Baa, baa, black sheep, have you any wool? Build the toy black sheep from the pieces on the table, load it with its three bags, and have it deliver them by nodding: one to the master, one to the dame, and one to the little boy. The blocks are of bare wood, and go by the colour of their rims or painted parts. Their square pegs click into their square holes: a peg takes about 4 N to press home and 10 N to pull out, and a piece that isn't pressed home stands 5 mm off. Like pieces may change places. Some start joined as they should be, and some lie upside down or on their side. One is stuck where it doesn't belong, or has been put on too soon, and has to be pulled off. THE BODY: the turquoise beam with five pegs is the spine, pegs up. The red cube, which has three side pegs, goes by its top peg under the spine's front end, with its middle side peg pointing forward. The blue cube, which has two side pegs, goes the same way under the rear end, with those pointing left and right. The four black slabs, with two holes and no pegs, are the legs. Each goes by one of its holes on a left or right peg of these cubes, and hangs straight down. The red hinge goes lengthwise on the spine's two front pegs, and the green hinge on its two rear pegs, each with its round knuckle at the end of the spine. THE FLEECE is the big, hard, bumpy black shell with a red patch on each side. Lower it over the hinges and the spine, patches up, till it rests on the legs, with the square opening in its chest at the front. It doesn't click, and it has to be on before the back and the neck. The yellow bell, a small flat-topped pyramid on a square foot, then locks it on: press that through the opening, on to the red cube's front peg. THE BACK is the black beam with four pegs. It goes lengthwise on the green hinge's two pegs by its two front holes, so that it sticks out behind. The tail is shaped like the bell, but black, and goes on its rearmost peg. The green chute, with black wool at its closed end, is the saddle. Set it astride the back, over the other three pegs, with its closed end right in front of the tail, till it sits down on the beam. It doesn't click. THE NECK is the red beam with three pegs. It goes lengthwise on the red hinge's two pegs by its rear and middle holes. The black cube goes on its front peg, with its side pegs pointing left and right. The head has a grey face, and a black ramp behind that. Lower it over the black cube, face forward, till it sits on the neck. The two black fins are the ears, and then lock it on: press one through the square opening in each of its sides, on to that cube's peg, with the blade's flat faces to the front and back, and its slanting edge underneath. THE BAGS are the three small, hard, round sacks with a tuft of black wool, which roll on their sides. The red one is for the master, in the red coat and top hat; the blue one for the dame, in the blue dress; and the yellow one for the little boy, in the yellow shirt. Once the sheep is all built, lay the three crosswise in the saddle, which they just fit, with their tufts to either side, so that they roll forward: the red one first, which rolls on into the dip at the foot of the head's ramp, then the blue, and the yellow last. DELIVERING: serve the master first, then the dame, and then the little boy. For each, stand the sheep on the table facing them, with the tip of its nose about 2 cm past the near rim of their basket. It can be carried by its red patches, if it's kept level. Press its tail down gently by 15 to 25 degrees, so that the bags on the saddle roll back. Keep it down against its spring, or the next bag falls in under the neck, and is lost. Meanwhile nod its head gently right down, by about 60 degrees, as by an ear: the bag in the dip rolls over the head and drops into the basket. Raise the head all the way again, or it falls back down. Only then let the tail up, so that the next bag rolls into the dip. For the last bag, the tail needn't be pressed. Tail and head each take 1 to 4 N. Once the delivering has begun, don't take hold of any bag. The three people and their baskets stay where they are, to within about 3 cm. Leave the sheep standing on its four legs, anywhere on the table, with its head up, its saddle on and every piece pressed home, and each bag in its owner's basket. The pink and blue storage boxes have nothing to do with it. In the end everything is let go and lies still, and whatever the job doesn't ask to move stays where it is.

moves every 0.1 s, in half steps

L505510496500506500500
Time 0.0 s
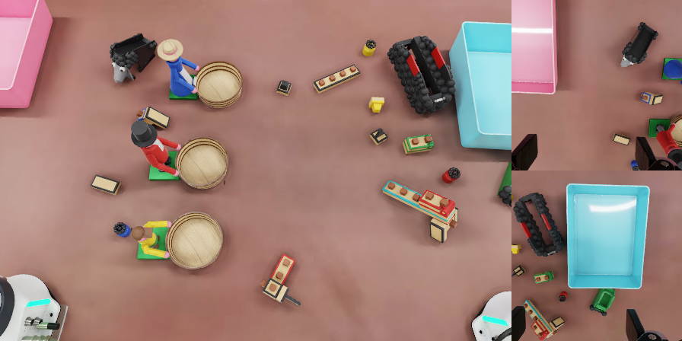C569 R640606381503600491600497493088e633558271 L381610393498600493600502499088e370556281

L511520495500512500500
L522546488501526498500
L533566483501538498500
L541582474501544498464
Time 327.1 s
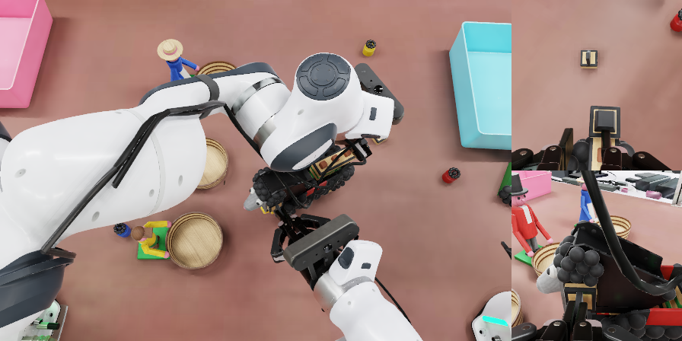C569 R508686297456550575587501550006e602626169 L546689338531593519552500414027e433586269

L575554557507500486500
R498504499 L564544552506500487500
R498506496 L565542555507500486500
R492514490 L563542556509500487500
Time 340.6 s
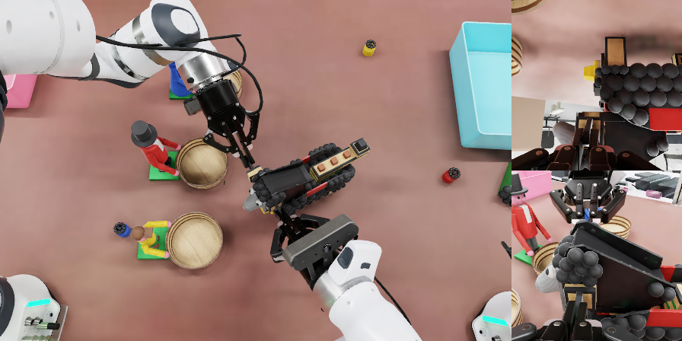C569 R508687297457550575587501550006e601627169 L493685324544548424587499549006e409579299

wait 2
L503498499501500503495
L507494497502502504495
L509494494503502507495
L513492492503504507495
L511492491503504507495
L510494492503502507495
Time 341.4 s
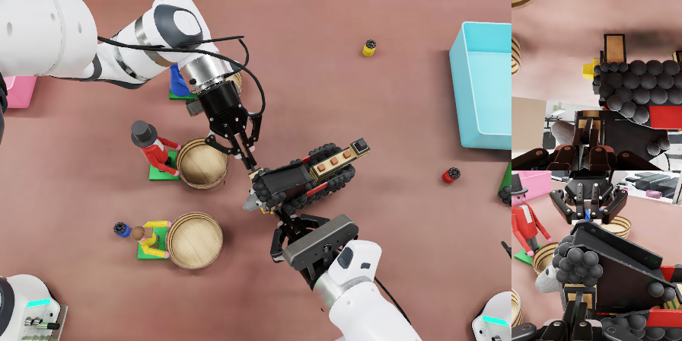C569 R508687297457550575587501550006e601627169 L494685323543548424588498548006e410579299

L507494493502502508495
L504496493502500508495
L504496493500500507495
L503496495500500507495
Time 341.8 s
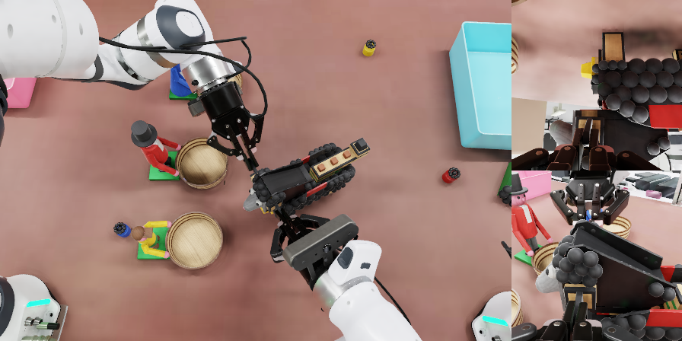C569 R508687297457550575587501550006e601627169 L495685322543549424588498548006e410579298

L502496494500500507495
L501496496500500507495
L501496496500500507495
L501496496500500507495
L501496496500500507495
L501496496500500507495
L498498499501500506495
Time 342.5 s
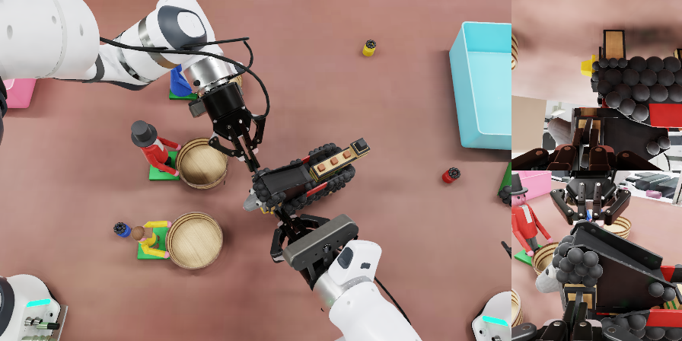C569 R508687297457550575587501550006e601627169 L495684321542549424588500548006e410579298

hold
L494502501
L492504502
L493504500
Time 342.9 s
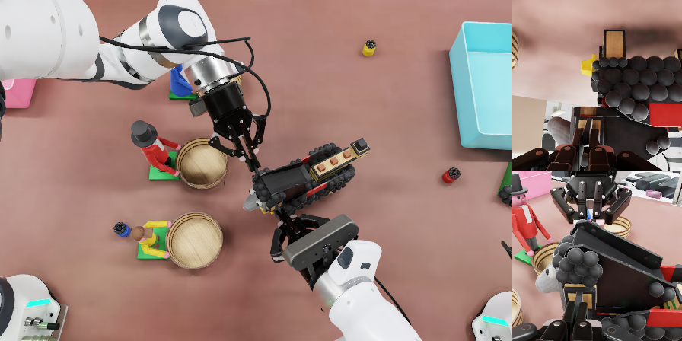C569 R508687297457550575587501550006e601627169 L495684321542550424588500548006e410578297

L494502501
L497502501
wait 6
L499500497
hold
hold
L502500497
R500498500
L502498497
